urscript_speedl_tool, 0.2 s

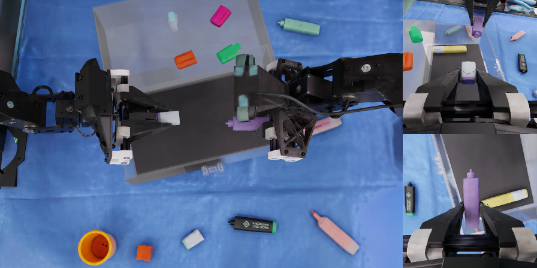R 78 655 178, -43 90 0, 2 1 100, 22. L -84 651 186, 94 35 6, 9 -8 -99, 22. Camera 782, -3 97 24, 100 3 0

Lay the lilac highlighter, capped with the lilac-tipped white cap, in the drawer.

speedl(in_tool([0.021, -0.028, 0.013, -0.01, -0.04, -0.04]), a=5) # right
rq_move(255) # right
speedl(in_tool([0.005, 0.034, 0.019, -0.11, 0.19, 0.17]), a=5) # left
rq_move(255) # left
